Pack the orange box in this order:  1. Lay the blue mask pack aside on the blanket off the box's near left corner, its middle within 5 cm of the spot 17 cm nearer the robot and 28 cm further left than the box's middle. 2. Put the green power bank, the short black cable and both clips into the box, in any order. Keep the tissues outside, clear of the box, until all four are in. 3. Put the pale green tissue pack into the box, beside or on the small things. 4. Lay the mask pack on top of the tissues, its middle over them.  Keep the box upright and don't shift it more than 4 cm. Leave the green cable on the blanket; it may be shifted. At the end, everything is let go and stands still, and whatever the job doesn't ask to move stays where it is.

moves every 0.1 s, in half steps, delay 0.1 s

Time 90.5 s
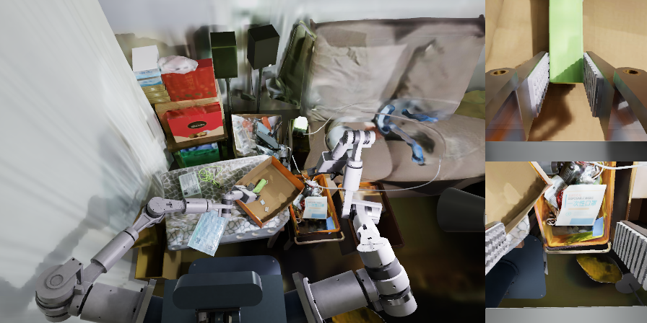C563 R583776367498600497600503504082e597746321 L513832375539584539577493437027e420729320

hold
hold
hold
L500500500500500500514
L500500500500500500511
L500500500500500500509
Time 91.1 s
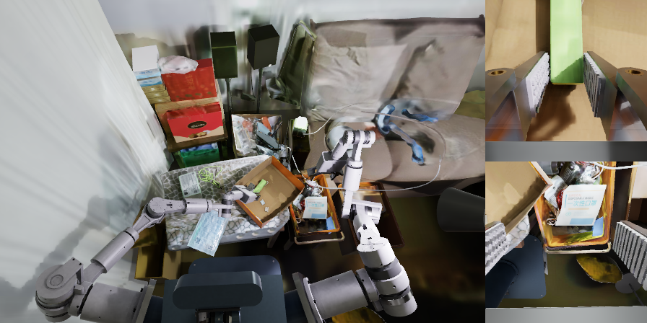C563 R583776367498600497600503504082e597746321 L513832375539584538577493437035e420729319

hold
hold
hold
L500492500
L498482499
L497478501
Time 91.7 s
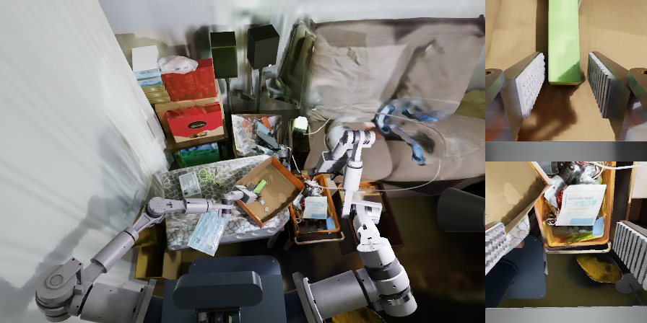C563 R583776367498600497600503504082e597746321 L515830373540584538577493436036e419728320

L500478500
L499478502502500501495
L500478500500500500495
L500488500500500500495
L501496503500500500491
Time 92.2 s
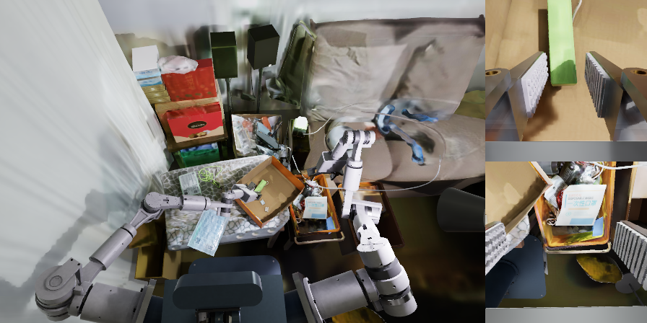C563 R583776367498600497600503504082e597746321 L514825374539583539577493436031e417726323

L500500500500500500491e502490505
L500500500500500500491
L499500502500500500495
hold
hold
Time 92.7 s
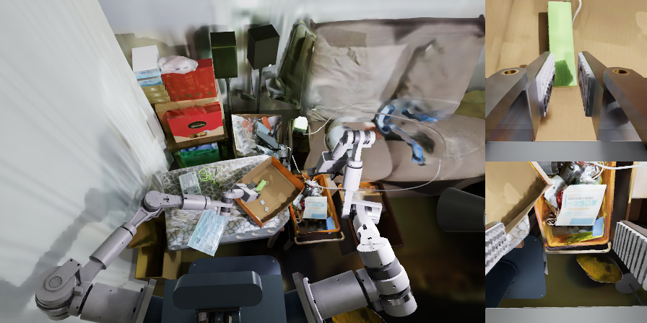C563 R583776367498600497600503504082e597746321 L514825374539583538577493436016e417724324

hold
hold
L492472518500492500500e493486512
L473408554501472498500e480456533
L463354578502460494500e470434546
L474370563505470493500e476444536
